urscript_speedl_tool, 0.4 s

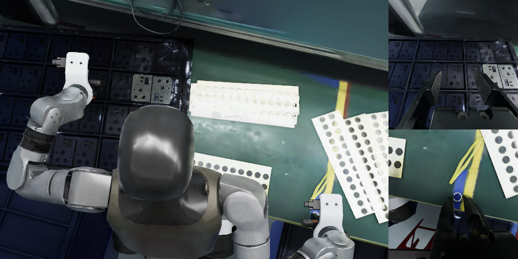R 292 1130 124, 1 86 50, 100 1 -4, 16. L -254 1052 457, 5 70 71, 100 0 -8, 57. Camera 1151, 0 96 29, 100 0 0

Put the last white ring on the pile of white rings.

speedl(in_tool([0.000, 0.000, 0.000, 0.00, 0.00, 0.01]), a=5) # right
rq_move(171) # right
speedl(in_tool([0.000, 0.000, 0.000, 0.00, 0.00, 0.00]), a=5) # left
rq_move(79) # left
